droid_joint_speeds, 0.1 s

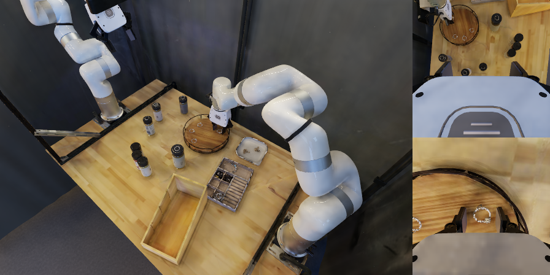R joints 160 -37 -187 82 4 44 56, 260 -12 37, 0 0 -100, 11 -99 0, 44. L joints -8 -56 5 56 9 85 -4, 39 278 488, 6 -41 -91, -100 -7 -3, 89. Camera -386 -436 895, 50 40 -77, 62 -79 0

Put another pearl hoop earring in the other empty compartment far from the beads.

[0.00, 0.00, 0.00, 0.00, 0.00, 0.00, 0.00, 0.78, 0.00, 0.00, 0.00, 0.00, 0.00, 0.00, 0.00, 0.00]
